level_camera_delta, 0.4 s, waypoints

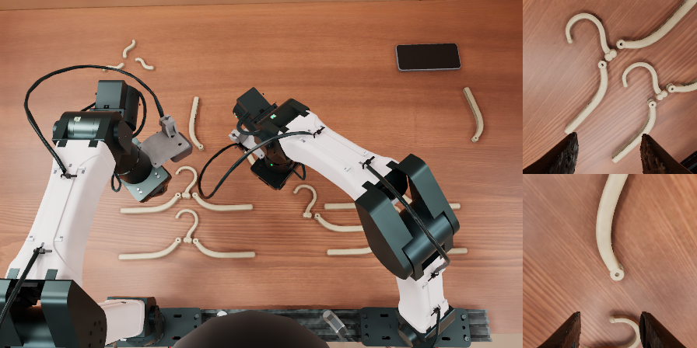R 11 865 288, -2 100 2, 63 -1 78, 38. L -219 773 242, 10 99 3, 67 -5 -74, 39. Camera 930, -3 95 31, 100 3 0

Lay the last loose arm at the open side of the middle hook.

R450505540500526501501 L478486518496475510501
